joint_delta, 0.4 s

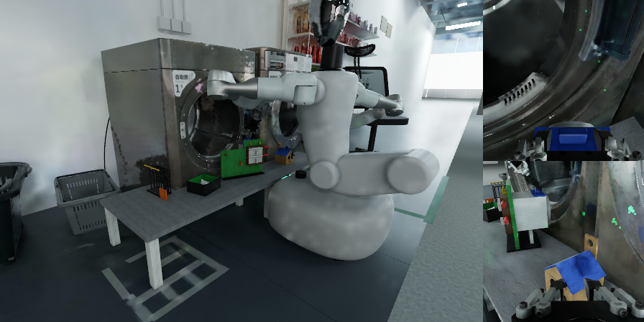R joints 56 -33 -113 99 50 16 -60, 307 -355 385, 55 75 -37, 81 -59 0, 29. L joints -32 -47 76 -126 -129 13 -64, 470 40 438, 57 -21 -79, -34 -94 0, 54. Camera -569 1156 758, 67 -68 -29, -71 -70 1

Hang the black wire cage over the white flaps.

R500500500500500500500501 L468531479451455509470499
